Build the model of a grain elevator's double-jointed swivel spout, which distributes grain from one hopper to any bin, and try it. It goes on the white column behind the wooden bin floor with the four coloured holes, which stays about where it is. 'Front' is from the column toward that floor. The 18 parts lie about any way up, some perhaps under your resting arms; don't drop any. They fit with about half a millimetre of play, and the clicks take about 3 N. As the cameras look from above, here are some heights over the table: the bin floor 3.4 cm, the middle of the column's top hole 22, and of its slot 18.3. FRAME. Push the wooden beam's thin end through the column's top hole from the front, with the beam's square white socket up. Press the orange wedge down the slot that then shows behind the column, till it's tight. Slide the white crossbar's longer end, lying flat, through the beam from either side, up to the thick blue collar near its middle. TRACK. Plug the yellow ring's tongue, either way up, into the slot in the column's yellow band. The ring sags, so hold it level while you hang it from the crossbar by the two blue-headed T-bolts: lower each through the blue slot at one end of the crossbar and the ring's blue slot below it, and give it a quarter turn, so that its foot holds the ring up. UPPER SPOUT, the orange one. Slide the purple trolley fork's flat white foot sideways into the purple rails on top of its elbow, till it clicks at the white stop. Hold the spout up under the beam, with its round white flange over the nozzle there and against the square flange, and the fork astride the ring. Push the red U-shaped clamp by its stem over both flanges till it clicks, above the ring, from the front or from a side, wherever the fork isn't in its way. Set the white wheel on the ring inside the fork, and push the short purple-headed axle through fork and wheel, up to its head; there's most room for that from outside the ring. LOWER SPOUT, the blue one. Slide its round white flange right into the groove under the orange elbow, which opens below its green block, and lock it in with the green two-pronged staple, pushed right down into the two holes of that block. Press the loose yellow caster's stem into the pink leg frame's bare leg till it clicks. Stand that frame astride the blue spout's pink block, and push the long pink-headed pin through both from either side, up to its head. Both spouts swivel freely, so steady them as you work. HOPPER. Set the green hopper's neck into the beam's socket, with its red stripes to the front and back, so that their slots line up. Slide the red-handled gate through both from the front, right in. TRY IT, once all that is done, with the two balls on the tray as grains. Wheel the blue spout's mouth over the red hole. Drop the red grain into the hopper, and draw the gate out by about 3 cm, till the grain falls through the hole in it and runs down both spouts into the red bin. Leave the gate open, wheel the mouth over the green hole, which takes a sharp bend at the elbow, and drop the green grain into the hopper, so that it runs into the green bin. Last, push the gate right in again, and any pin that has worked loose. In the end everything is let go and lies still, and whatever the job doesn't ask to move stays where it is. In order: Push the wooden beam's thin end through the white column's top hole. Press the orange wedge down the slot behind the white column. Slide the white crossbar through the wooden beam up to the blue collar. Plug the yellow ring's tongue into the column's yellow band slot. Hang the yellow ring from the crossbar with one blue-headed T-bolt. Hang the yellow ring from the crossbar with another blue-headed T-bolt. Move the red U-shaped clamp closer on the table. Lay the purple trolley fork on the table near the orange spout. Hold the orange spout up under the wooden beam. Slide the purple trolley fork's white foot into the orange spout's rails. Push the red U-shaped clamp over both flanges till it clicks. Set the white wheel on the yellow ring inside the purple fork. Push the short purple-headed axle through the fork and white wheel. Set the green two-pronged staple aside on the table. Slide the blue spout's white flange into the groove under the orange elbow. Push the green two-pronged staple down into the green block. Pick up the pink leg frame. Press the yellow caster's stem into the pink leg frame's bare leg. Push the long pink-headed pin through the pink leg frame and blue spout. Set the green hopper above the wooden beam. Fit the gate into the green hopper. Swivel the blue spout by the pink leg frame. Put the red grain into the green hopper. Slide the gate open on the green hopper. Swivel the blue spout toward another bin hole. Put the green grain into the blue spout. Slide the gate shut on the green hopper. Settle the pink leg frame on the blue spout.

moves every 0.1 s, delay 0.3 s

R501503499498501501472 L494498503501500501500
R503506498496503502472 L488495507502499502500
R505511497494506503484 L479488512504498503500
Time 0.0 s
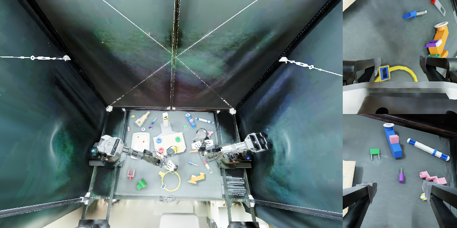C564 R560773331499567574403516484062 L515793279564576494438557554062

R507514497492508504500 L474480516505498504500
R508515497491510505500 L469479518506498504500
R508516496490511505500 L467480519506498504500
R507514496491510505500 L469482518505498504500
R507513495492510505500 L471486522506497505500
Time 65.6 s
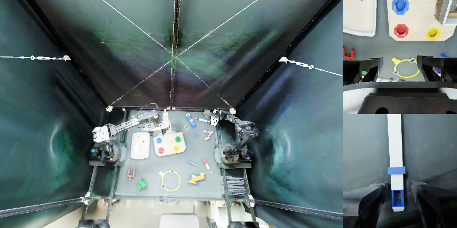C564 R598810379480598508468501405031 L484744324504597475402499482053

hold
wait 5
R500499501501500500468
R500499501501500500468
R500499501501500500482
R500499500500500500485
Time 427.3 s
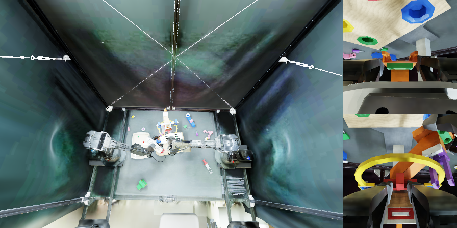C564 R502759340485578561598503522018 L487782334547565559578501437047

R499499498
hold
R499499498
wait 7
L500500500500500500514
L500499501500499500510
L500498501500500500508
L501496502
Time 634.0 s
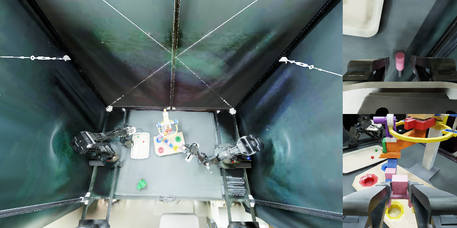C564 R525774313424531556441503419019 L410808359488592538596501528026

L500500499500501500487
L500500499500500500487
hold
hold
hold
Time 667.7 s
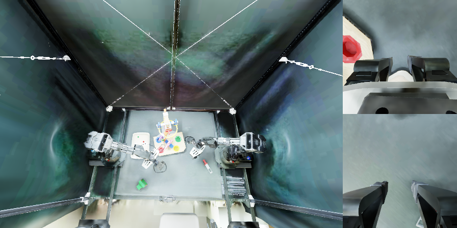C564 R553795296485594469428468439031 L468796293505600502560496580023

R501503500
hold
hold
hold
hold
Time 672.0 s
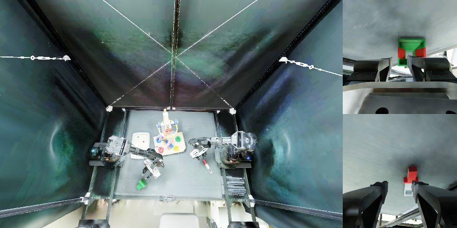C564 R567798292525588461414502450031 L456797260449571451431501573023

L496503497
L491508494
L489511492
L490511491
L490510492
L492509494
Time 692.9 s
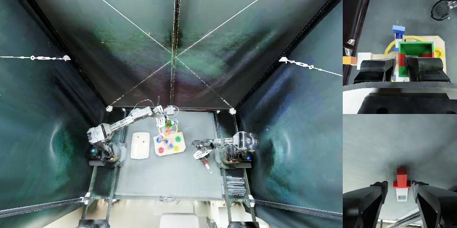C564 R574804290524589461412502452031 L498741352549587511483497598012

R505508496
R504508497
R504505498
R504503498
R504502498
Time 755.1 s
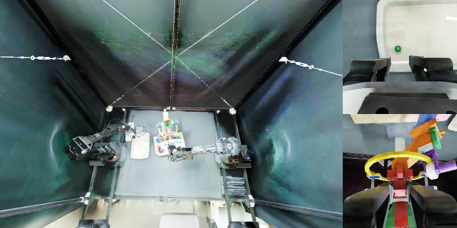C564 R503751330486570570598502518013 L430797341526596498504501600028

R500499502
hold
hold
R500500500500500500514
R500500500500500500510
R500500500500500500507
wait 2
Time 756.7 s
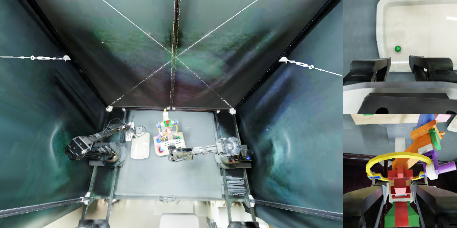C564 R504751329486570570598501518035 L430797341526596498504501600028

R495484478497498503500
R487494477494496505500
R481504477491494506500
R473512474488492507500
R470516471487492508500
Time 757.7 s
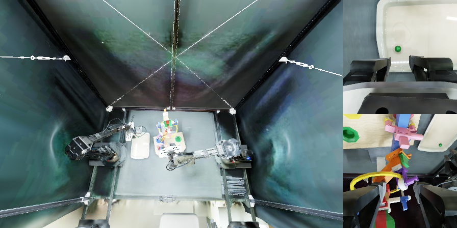C564 R496751313471579555595516527036 L430797341526596498504501600028

R471513466485495509500
R474511470487495508500
R474509468487495508500
R473508465485496509500
R476507469487497508500
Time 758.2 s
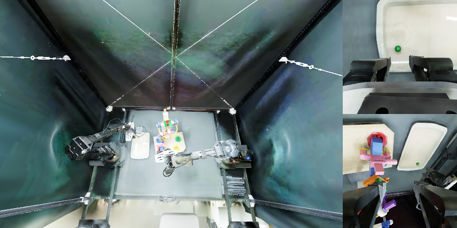C564 R486756302459583537590532529036 L430797341526596498504501600028

R475504467485497509500
R473503463484497510500
R477501471486498509500
R477500469485498509500
R475498466483498511500
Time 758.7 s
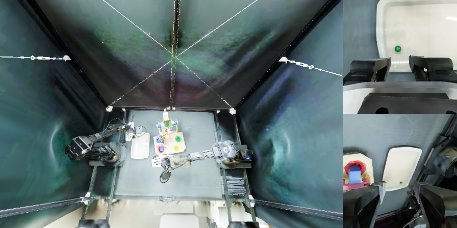C564 R477760290447583518584547527036 L430797341526596498504501600028

R479498472486499509500
R478495471485500509500
R475492467482500510500
R472490464479500512500
R472486464478501513500
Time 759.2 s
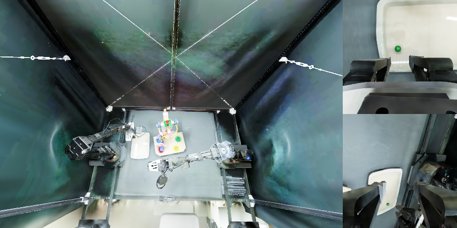C564 R469760279437577500576562518036 L430797341526596498504501600028

R473484467478502513500
R474481469478503513500
R475480473478504513500
R475478476477504513500
R476478480477505513500
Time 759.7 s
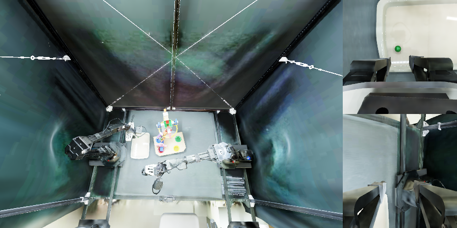C564 R459757266425563482565576497036 L430797341526596498504501600028

R477476483478506513500
R478475488478507512500
R479474490477507512500
R480475494477508511500
R481475497478508511500
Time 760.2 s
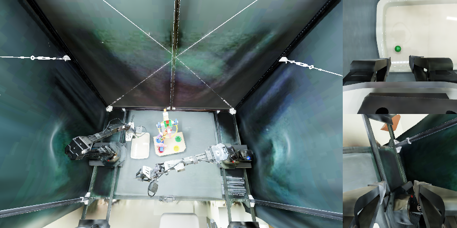C564 R450750258414542472549582469036 L430797341526596498504501600028

R482477501478509511500
R483477504479510511500
R488484504485507508500
R493490501492504504500
R497492499495501502500
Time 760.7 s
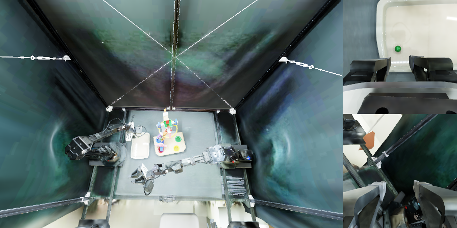C564 R442743256405520474532574441036 L430797341526596498504501600028

R497496498497500501500
R497494499497501502500
R498495498497501502500
R498496499
R499497499
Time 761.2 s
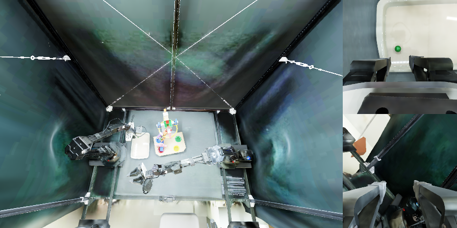C564 R441741257404514477526571434036 L430797341526596498504501600028

hold
hold
hold
R496494505493503503500
R492491510487507505500
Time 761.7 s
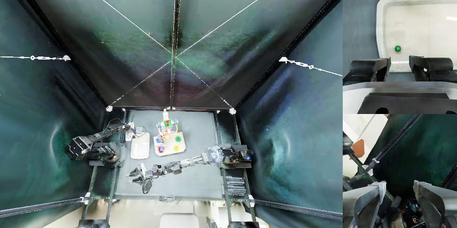C564 R440740257403512477525570432036 L430797341526596498504501600028

R490490516484510507500
R491491519483512507500
R493492522482513507500
R494495522483513507500
R495498525484514506500
R496500527483514506500
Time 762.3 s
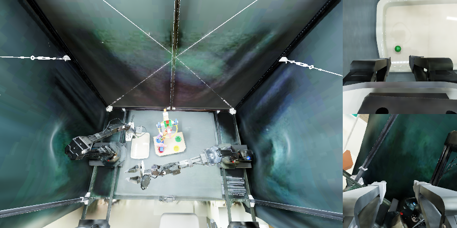C564 R437737261401500489509555417036 L430797341526596498504501600028

R498503528484515505500
R500506529484515504500
R503508529485516504500
R504511530485516503500
R506515530485516503500
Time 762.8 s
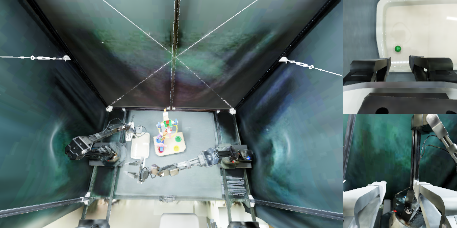C564 R435737272401491513485530406036 L430797341526596498504501600028

R508516529486516502500
R510519530487517501500
R511520529487517501500
R514524527487518500500
R516526527487518500500
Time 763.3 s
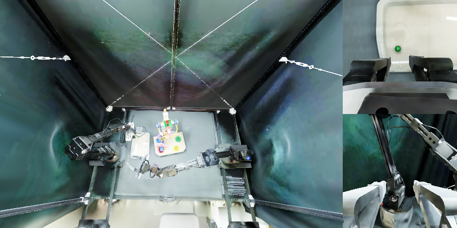C564 R437743285408493540460506409036 L430797341526596498504501600028

R518528525488518499500
R520529523489518498500
R513519514493511498500
R514519513494511498500
R518523513493513498500
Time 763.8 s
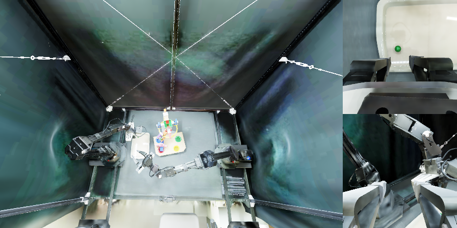C564 R443754296424505565435488425036 L430797341526596498504501600028

R515519511495511498500
R517520510494511497500
R520524510493513496500
R517519509495511497500
R519521507495511496500
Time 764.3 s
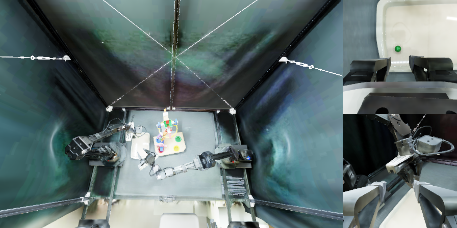C564 R451764302438516577421482441036 L430797341526596498504501600028

R523523507494513496500
R519520505495511496500
R521520504495511495500
R525523503495513494500
R522519503496511495500
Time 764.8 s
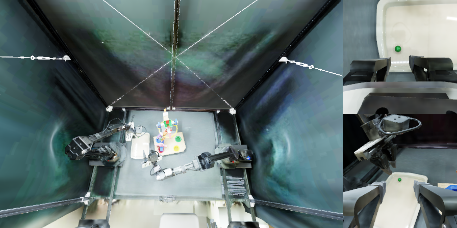C564 R460774306456528585410480461036 L430797341526596498504501600028

R523520501496511494500
R526522500495512493500
R523519500496511494500
R521516498497509494500
R519513497498508494500
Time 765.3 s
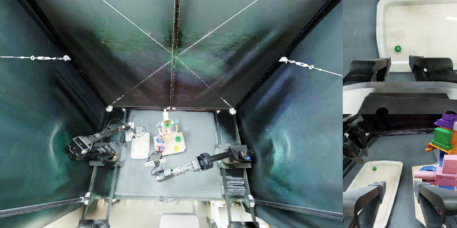C564 R470784307476539589403485481036 L430797341526596498504501600028

R518512498498507495500
R515509498499506496500
R512508500499505496500
R510507500500504496500
R507504500500503497500
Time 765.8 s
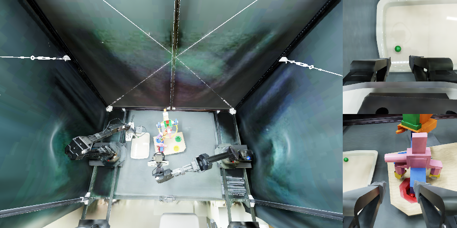C564 R480791305493547588400492497036 L430797341526596498504501600028

R506504500500502498500
R505503501500502498500
R505502501501501498500
R506503500501501497500
R504502501
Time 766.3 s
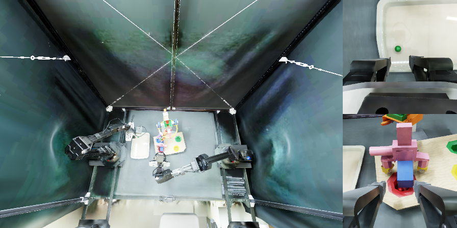C564 R484794304501549587400496504036 L430797341526596498504501600028

R503501501
R501501503
R501501503
R501500503
R501500503
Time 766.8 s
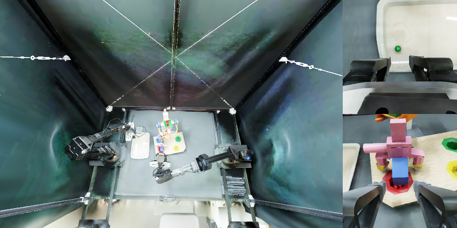C564 R485795304504550586400497506036 L430797341526596498504501600028

hold
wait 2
R500498500
hold
hold
R499498500
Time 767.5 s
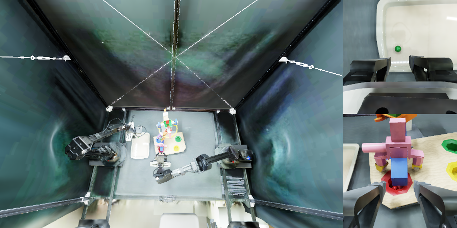C564 R486795304504549587400499505036 L430797341526596498504501600028

R499498500
R499499502499501500500
R499500505
R500502506499502500500
R499502507
R499503508
R499503509
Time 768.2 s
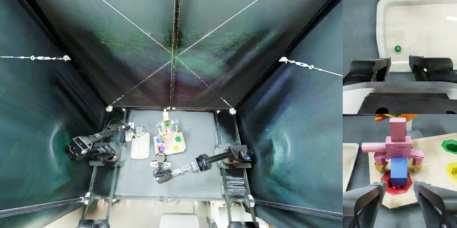C564 R486795304504549587400499505036 L430797341526596498504501600028

R499504509
R500505509
R501505511
R501505510
R501503510
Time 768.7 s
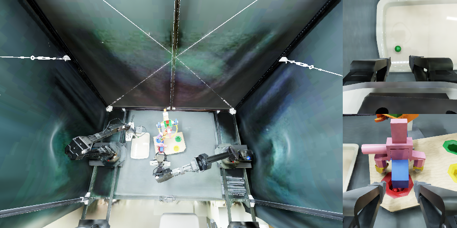C564 R485796306504549587400499505036 L430797341526596498504501600028

R501503511
R501502511
R501500510
R501499510
R500500509
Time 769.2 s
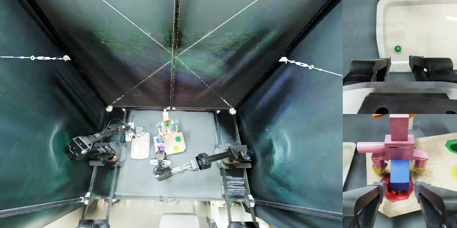C564 R486799308505549587400500505036 L430797341526596498504501600028

R500499509
R500498508
R501498506
R501496505
R501497504
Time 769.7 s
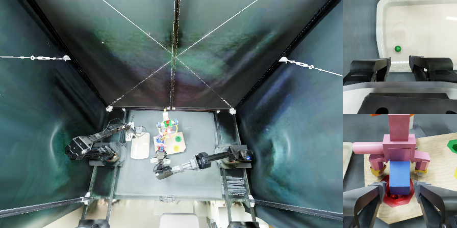C564 R486800311505549587400501505036 L430797341526596498504501600028

R500497505
R500496504
R500497504
R500498503
hold
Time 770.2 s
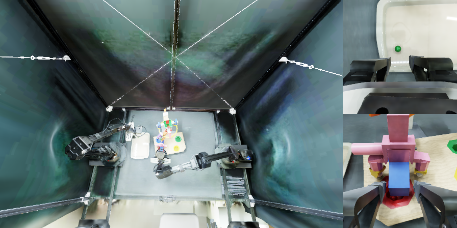C564 R486800311505549587400500506036 L430797341526596498504501600028

hold
hold
R500500499500500500463
R500500500500501500463
R500499499500500501475
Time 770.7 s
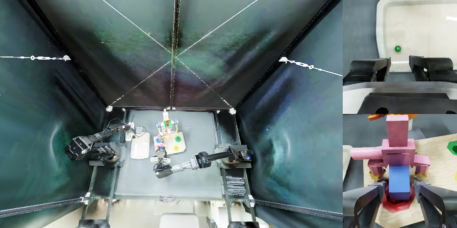C564 R486799312505549587400499507036 L430797341526596498504501600028

R500500500500500500475
R499500499500500500475
hold
hold
hold
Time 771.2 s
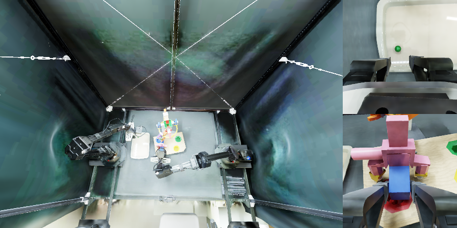C564 R486799312506550587400499507026 L430797341526596498504501600028

hold
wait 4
R502500501500499500490
R503499500500497500490
R505498500500494500490
R507497498499493501490
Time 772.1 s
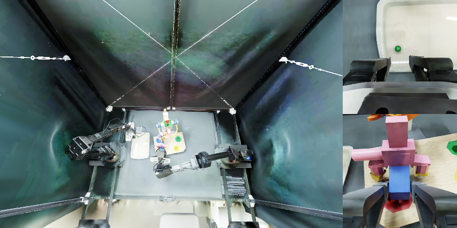C564 R486799312506550587400499507026 L430797341526596498504501600028

R507497497499493501490
R507497498500493501490
R507498498500493500490
R508498498500492500490
R507497498499493500490
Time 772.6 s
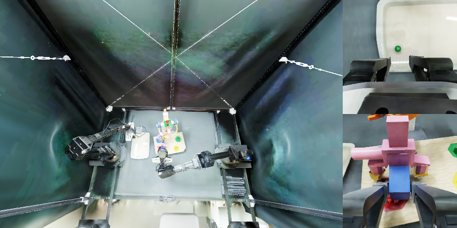C564 R488799312499550587400499499026 L430797341526596498504501600028

R507498498499493500490
R507498498500493501490
R508497498500492501490
R508498498500494500490
R507498498499494500490
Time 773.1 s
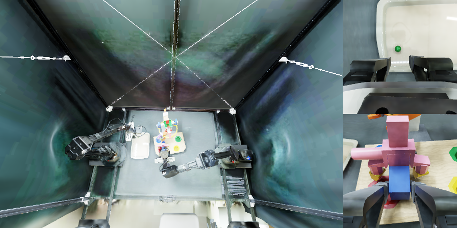C564 R491799312490550586401500489026 L430797341526596498504501600028

R508498499500493501490
R508498498499492501490
R508498499500494500490
R507498499500494500490
R508498499500493500490
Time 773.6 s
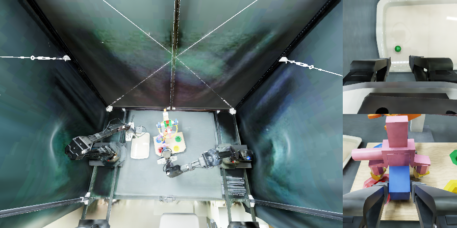C564 R493799311481550585402499479026 L430797341526596498504501600028

R510499500499492500490
R509499499499494500490
R508499500500494500490
R509500500500493500490
R510500501500492500490
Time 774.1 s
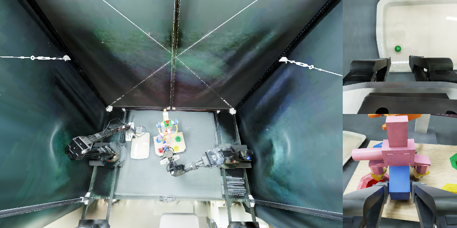C564 R496799311473550582405499469026 L430797341526596498504501600028

R508500500500494500490
R509500500500494500490
R509500500499493500490
R510500501499493500490
R509500501500495500490
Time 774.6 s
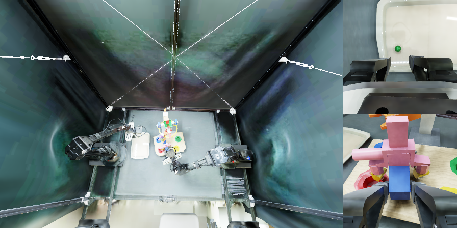C564 R498798312465549580408499460026 L430797341526596498504501600028

R509501502500494499490
R510502502500493499490
R511502503499493499490
R509502502499495500490
R510503503500494499490
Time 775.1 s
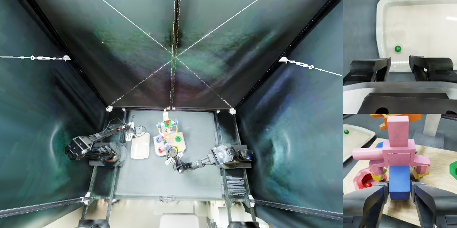C564 R500798312457549576413499451026 L430797341526596498504501600028

R511503503500494499490
R512503504499493499490
R510503504499495499490
R510503505500495499490
R511504504500494499490
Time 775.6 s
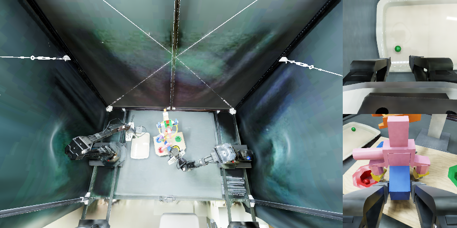C564 R503798312449549571418498442026 L430797341526596498504501600028

R512504505500493499490
R511504503500495498490
R511504505500495498490
R511504504499494499490
R511504505499493499490
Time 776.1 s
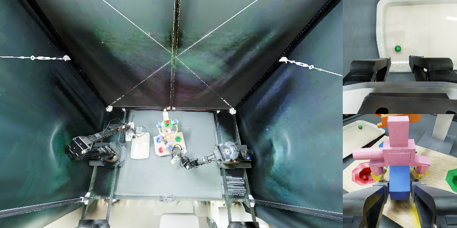C564 R505797313442549565424498435026 L430797341526596498504501600028

R510504504500495498490
R511504504500495498490
R512505504500494498490
R512504504500493499490
R511505504500495498490
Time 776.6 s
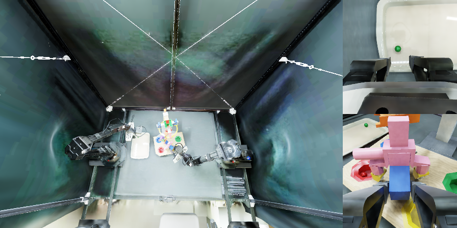C564 R507797314436549560431498428026 L430797341526596498504501600028

R510504504500495498490
R511504504499494498490
R512505506499493498490
R511505504500495499490
R509505503
